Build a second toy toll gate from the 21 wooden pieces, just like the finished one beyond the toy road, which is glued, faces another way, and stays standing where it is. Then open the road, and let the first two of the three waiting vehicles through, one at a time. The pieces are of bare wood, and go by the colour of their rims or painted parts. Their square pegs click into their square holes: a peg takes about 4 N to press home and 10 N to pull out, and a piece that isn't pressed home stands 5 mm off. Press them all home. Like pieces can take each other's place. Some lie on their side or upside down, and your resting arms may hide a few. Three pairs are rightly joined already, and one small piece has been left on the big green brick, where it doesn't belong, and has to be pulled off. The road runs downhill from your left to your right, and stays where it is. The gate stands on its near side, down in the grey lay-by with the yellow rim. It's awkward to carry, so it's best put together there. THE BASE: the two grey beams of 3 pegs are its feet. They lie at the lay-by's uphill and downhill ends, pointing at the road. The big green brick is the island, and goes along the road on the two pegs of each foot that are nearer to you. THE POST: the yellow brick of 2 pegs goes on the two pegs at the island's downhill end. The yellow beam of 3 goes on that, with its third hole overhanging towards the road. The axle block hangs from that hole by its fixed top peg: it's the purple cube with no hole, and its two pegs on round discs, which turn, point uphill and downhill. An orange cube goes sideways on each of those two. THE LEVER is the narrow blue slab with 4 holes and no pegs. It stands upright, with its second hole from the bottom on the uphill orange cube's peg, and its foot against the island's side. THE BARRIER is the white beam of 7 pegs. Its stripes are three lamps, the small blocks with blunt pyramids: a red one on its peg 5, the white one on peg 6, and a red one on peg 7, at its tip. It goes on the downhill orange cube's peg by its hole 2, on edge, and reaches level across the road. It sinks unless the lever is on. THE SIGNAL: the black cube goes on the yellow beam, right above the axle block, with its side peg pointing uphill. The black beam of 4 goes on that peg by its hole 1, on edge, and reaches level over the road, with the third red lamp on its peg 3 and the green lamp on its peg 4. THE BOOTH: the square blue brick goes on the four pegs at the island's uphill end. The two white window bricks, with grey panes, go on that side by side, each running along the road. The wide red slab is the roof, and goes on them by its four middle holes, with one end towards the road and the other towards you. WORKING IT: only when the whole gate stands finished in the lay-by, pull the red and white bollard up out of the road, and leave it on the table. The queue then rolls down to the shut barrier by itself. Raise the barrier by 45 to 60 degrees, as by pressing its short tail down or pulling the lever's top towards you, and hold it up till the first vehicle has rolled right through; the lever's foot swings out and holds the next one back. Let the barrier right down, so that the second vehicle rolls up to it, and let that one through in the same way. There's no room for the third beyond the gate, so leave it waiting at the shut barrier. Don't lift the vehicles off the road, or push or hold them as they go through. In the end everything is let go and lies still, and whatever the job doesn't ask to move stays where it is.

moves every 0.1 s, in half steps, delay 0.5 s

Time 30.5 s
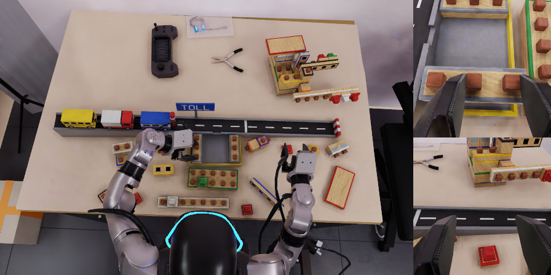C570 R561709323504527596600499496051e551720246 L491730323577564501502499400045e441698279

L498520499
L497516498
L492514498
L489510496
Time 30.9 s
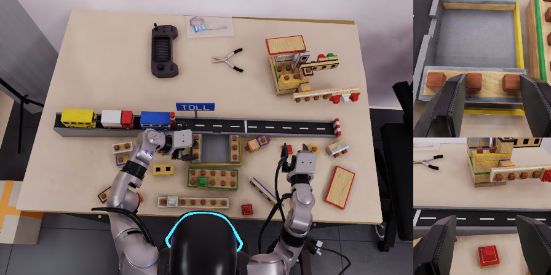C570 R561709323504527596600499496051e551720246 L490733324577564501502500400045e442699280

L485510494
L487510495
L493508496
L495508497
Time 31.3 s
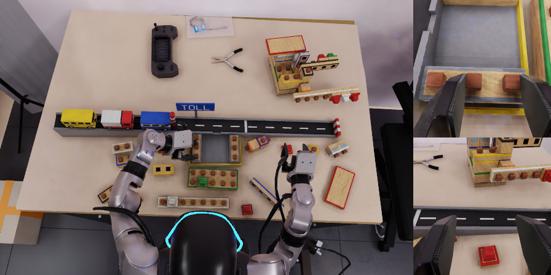C570 R561709323504527596600499496051e551720246 L490735324577564501501500400045e443699280

L495508497
L495508497
L495508497
L495508497
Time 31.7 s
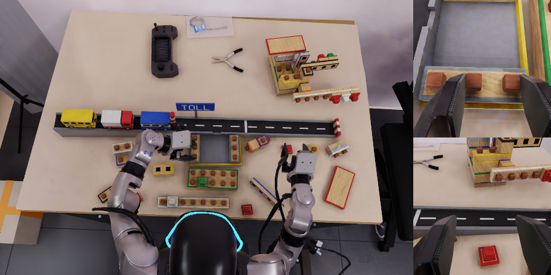C570 R561709323504527596600499496051e551720246 L489735324576565501501500400045e442699279

L495508497
L495506497
L495506497
L497506498
L497506498496500502521
L497506498496500502521
L498504499499500502517
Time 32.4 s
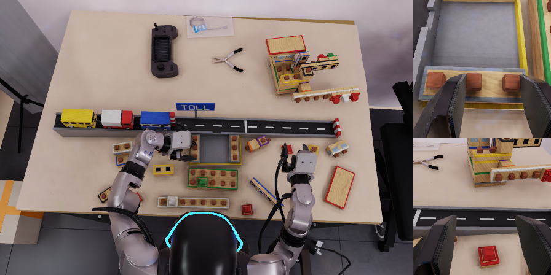C570 R561709323504527596600499496051e551720246 L489735324577564501501501400045e442699279

L506494501
L507494504
L505494503
L505494503
L504494500
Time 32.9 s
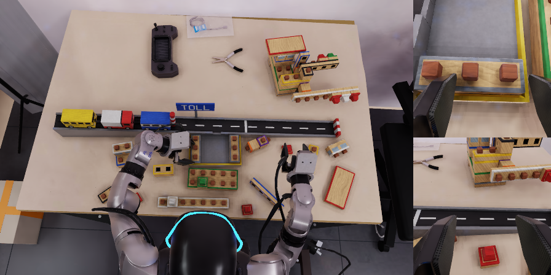C570 R561709323504527596600499496051e551720246 L487737323575566499501498400064e442699279

L503494502
L503496502
hold
hold
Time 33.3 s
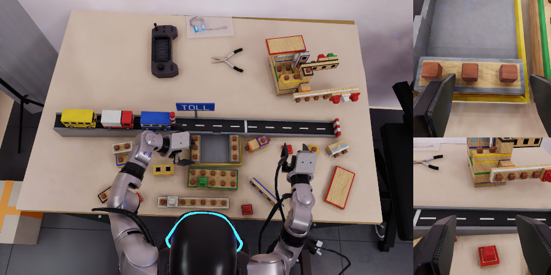C570 R561709323504527596600499496051e551720246 L488737323575566500501498400064e442700279

hold
hold
L492472493499502502500
L483446486497506505500
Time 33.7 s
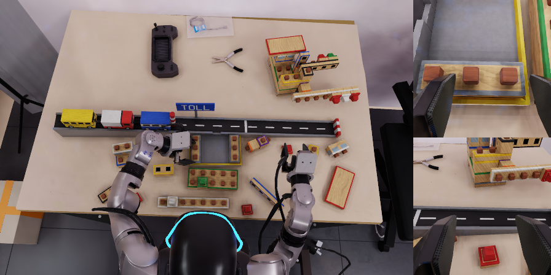C570 R561709323504527596600499496051e551720246 L488736323575566500500499400064e442699279

L498440460493514512510
L519450439490520517510
L520474449491516516506
L524498449494512515500
L528510451497508514500
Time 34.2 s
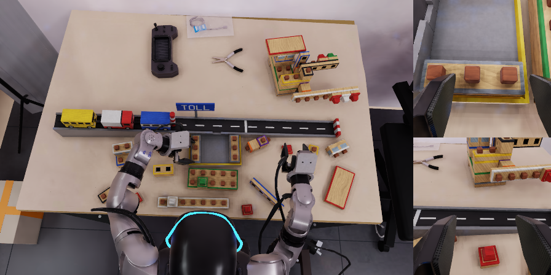C570 R561709323504527596600499496051e551720246 L486732323574567499500499400064e441698279

L531512451500506516500
L524514458499504513500
L519514467502498508500
L518514476503494502500
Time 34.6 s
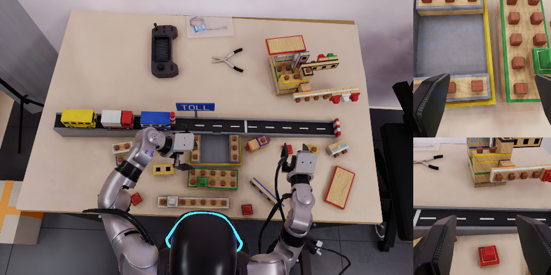C570 R561709323504527596600499496051e551720246 L490726315568572490490495401074e438694279

L515512478504492500500
L512508486504490498500
L511506488504492498500
L510506490503492499500e496504495
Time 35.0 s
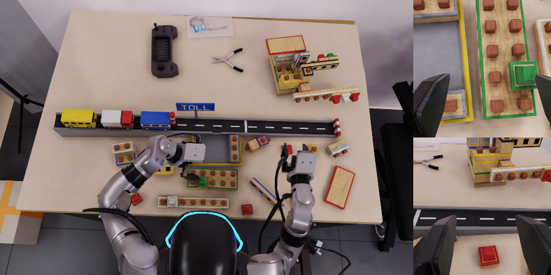C570 R561709323504527596600499496051e551720246 L495727307563577488487495401074e438695279

L509506489504494500500
L507510488503494499500
L502508492
L499506497
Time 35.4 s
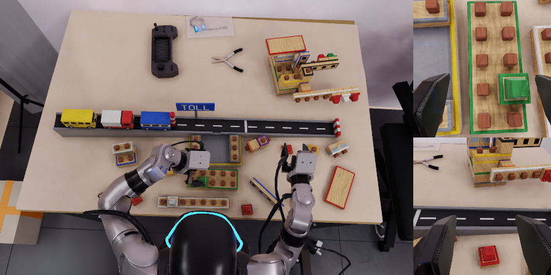C570 R561709323504527596600499496051e551720246 L498728304564577493492497400074e437697278

hold
hold
hold
hold
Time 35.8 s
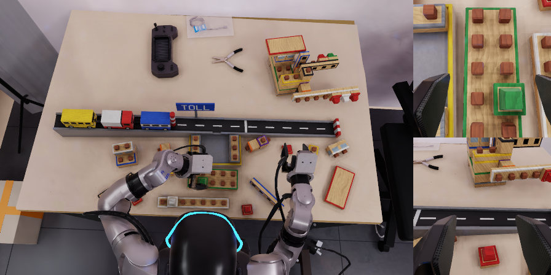C570 R561709323504527596600499496051e551720246 L499729302565576496495499400074e437698277

L507520500
L514534499
L513542501
L508534502
L506528501
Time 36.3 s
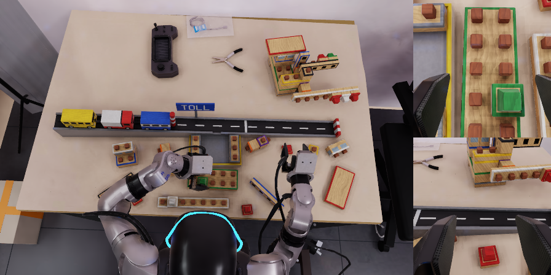C570 R561709323504527596600499496051e551720246 L499729302565576496495500400074e437699277

L506524501
L504524500
L504522500
L503520499
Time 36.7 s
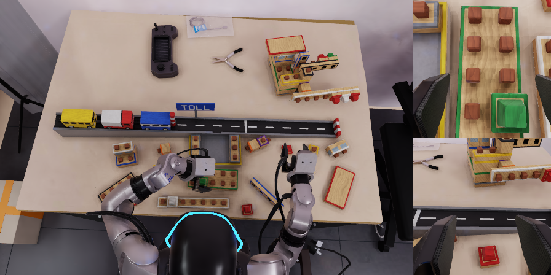C570 R561709323504527596600499496051e551720246 L502734302566575496495499400074e439701276

L503520499
L503520499
L503516499
L501510498
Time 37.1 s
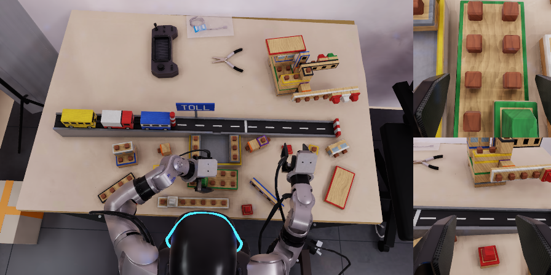C570 R561709323504527596600499496051e551720246 L503737302565576497496499400074e440703276

L498506499
L499506497501500503460
L499506497501500503460
L499506497501500503460
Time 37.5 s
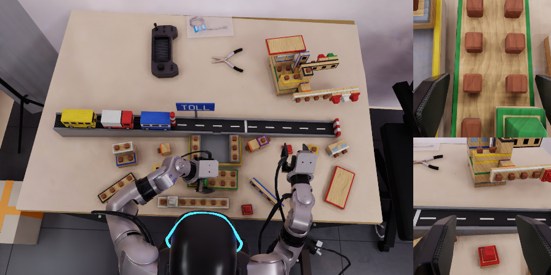C570 R561709323504527596600499496051e551720246 L504740302565576497496499400074e441704276

L499506497499500502460
L499506497499500502460
L498504499
L498504499
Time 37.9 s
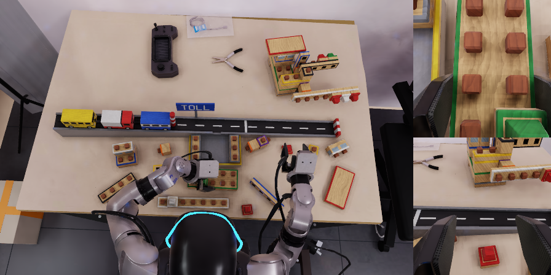C570 R561709323504527596600499496051e551720246 L504740302565576497496500400063e441704276

L499504497
L499504497
L498504499
L499504497
L499504497
L498504499
L501470505
L502434513500500500490
L508414542500498496490
L514412568500496493490
L510446563499494495490
L504472541498494496490
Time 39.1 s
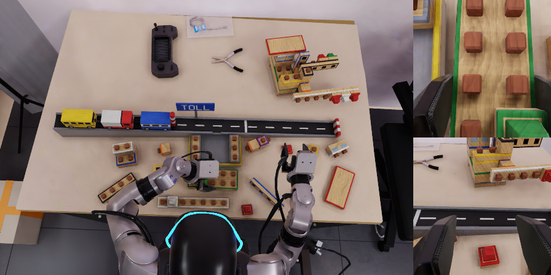C570 R561709323504527596600499496051e551720246 L504740302564577497496500400063e442702277

L502486524
L506482522
L506484522
L504486521
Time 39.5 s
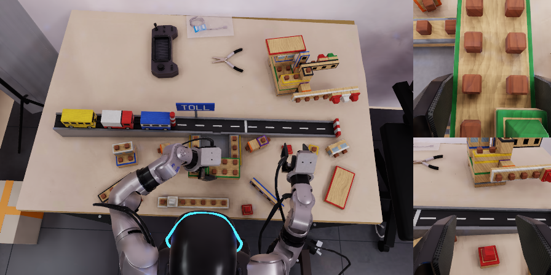C570 R561709323504527596600499496051e551720246 L506727312565576499498501400063e444697281

L504486516
L504486509
L504488505
L504488505
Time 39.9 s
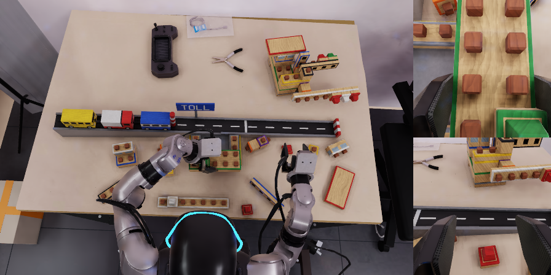C570 R561709323504527596600499496051e551720246 L506727315565576499500498400063e447695283

L504486505
L504486505
L503490502
L502494501
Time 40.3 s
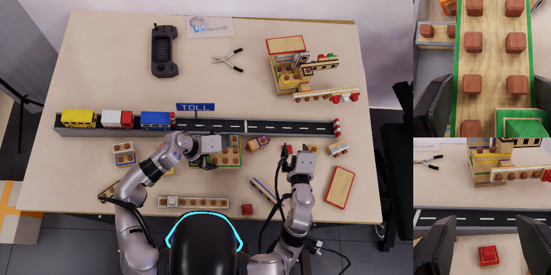C570 R561709323504527596600499496051e551720246 L506727316565576499501498400063e448694284

L502496501
L502496501
L502496501
hold
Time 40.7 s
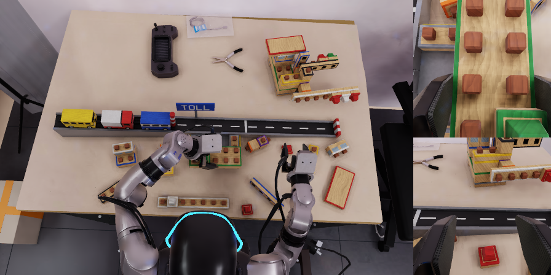C570 R561709323504527596600499496051e551720246 L506726317565576499500499400063e448694284

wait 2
L499502513
L499504522
L497508529
L495512525
L496510516
L494512510
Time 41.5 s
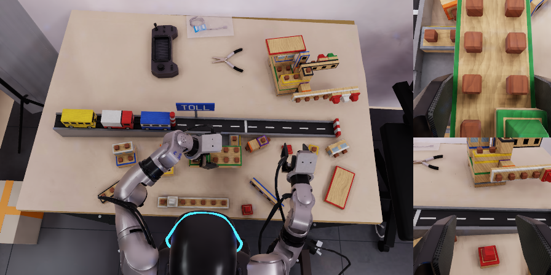C570 R561709323504527596600499496051e551720246 L507725317566575499499500400063e449693284

L495514509
L497516512
L498512508
L495512504
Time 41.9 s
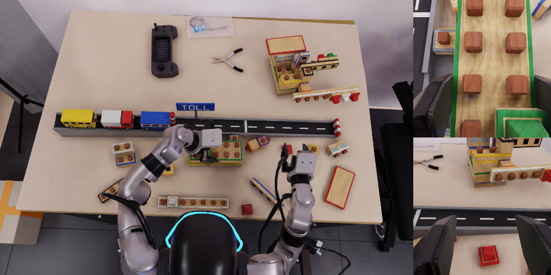C570 R561709323504527596600499496051e551720246 L507725322566575500500500400063e451693285

L496514500
L496512500
L497512498
L497510498
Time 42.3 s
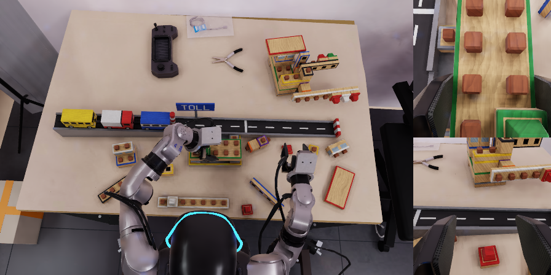C570 R561709323504527596600499496051e551720246 L506727323566575500500500400063e452693286

L498510496
L497510498
L497510498
L497508498
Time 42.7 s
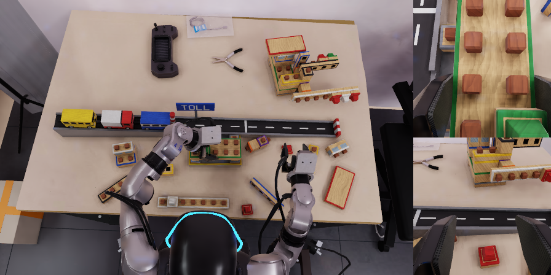C570 R561709323504527596600499496051e551720246 L506727324566575500499500400063e452693286

L498506499
hold
hold
hold
hold
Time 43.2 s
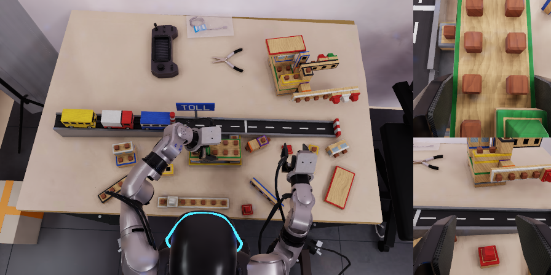C570 R561709323504527596600499496051e551720246 L506728324566575500499500400063e452693286

L500504500
L500510500500498500490
L502508501
L503504502
L504504500
L505504499
L500502500
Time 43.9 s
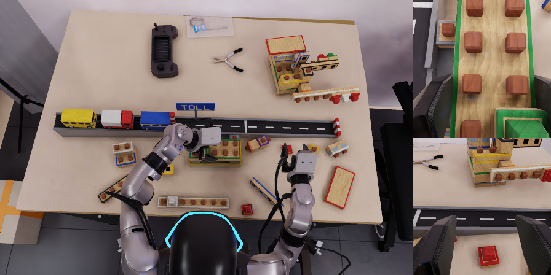C570 R561709323504527596600499496051e551720246 L506729323566575499499499400063e453693286

L494502499
L489502498
L487500499
L496500500
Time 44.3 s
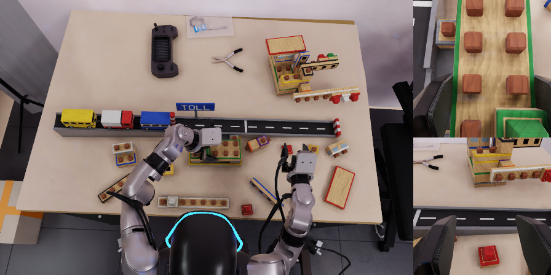C570 R561709323504527596600499496051e551720246 L507730323566576500500500400063e453694285

L502500501
L504502500
L506502501
L502504501
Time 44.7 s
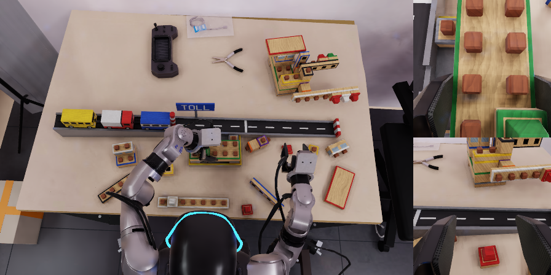C570 R561709323504527596600499496051e551720246 L506730323565576500500500400063e453694285

L499506502
L500506500
L500506500
L500506500
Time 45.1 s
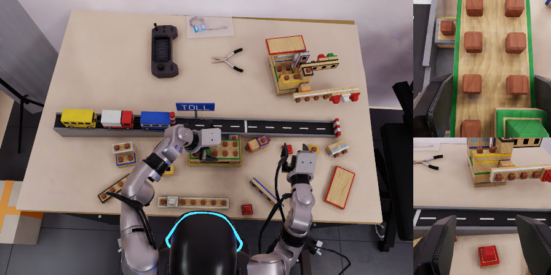C570 R561709323504527596600499496051e551720246 L506731324566576500500500400063e453694285

L500506500
L500506500
L500506500
L500506500
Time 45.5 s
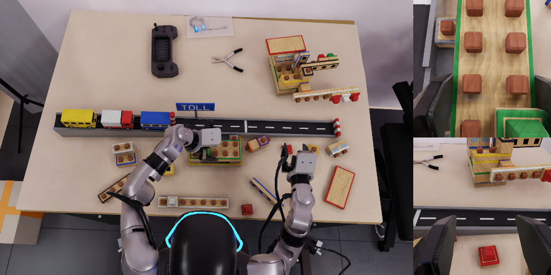C570 R561709323504527596600499496051e551720246 L506731324566575500500500400063e453694285

L500506500
L493518496495496504490
L488528493493496505490
L488530493492496507490
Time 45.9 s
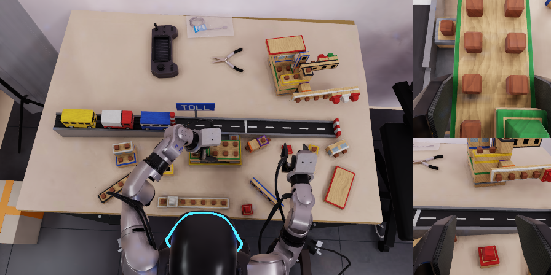C570 R561709323504527596600499496051e551720246 L506731324566575499499500400063e453694285

L484538491491494508490
L482542487490494510490
L482544487490492510490
L479546488490492510490
L476550486487492511490
L474554485486492513490
L473556482485492514490
L473554482485492514490
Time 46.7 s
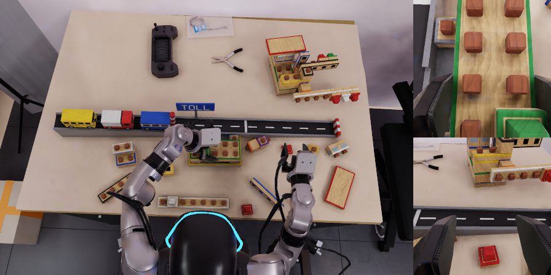C570 R561709323504527596600499496051e551720246 L506731324566575499500500400063e453694285

L473554482485492514490
L472552484485492514490
L472550484486492513490
L472550484486492513490
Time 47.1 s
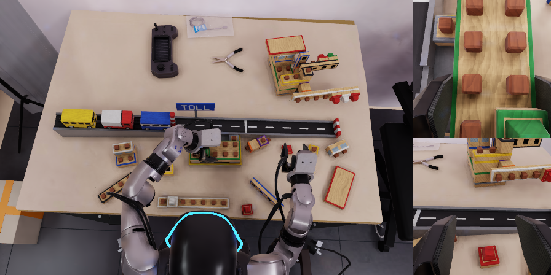C570 R561709323504527596600499496051e551720246 L506732324566575500500500400063e453695285

L474550485486492513490
L472550484486492513490
L472550484486492513490
L472550484486492513490
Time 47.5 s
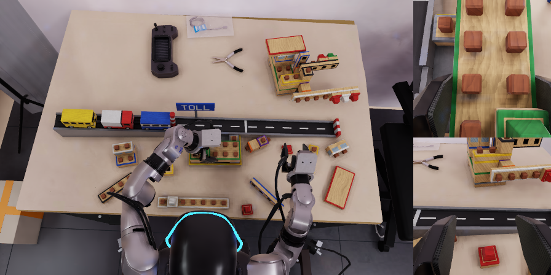C570 R561709323504527596600499496051e551720246 L506732324566575500500500400063e453695285

L481534489491494508490
L488520493494496506490
L497506498497500501490
L503492502501502498490
L502496501501500498519
L500498500500500500519
L500498500500500500516
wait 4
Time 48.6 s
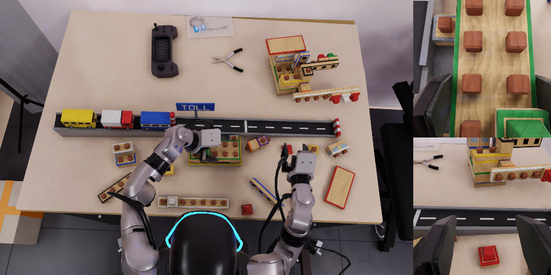C570 R561709323504527596600499496051e551720246 L506732323566575499499500400079e453695285

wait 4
R481504501497484498460 L484474500
R461506500494470494460 L467450497499500497500
R464506502495474497463 L476456493
R464506502495474497483 L486448488499504490460
R462508501495472497500 L485436487499504486460
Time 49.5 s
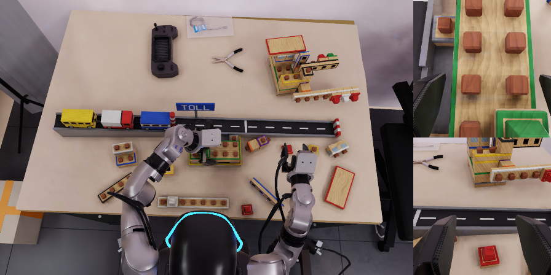C570 R561709323504527596600499496051e552720246 L506732324566575499500500400081e452694285

R464506502496472495500 L481432489499502486470
R458508501493468496500 L487444483499504474490
R451508502493462496500 L488454481499502465500
R443508502491456495500 L485482478499502458500
